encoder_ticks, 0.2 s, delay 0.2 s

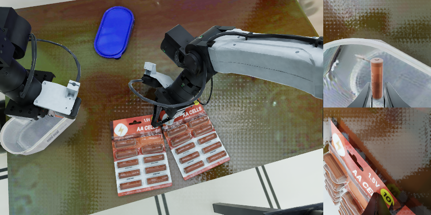R joints 32 129 88 -50 -46 0, 281 9 13, -39 60 -70, 36 -60 -71, 0. L joints -7 110 77 -60 7 101, 333 247 39, -6 -11 -99, -95 31 2, 15. Camera 118 51 547, 34 -11 -93, -15 -99 6
2412,3512,3052,1475,1530,2049,0,1963,3299,2930,1365,2127,3197,15

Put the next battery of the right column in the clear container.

2412,3533,3038,1480,1583,2054,0,1945,3205,2976,1252,2209,3101,16
